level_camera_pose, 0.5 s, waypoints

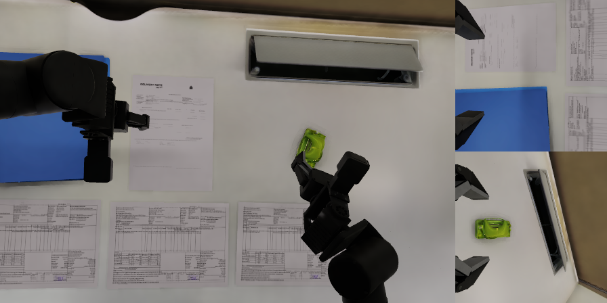R 318 819 52, 24 74 62, 93 0 -37, 90. L -145 812 130, 0 100 0, -100 0 2, 106. Camera 950, 12 99 9, 99 -12 0
R579705263524574562593500463090 L464703283500600500400500502106

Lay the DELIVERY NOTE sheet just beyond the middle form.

done
